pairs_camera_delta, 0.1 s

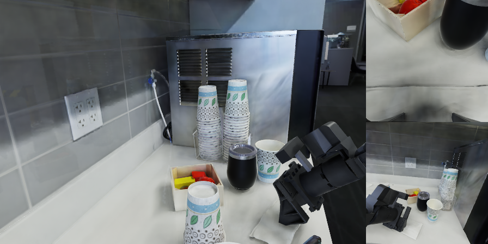R 259 223 607, -51 55 66, 64 -27 72, 73. Camera 428, -5 -95 -31

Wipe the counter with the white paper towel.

position x=+9 y=+20 z=-20 rotation rx=-3.6 ry=-1.5 rz=-4.2
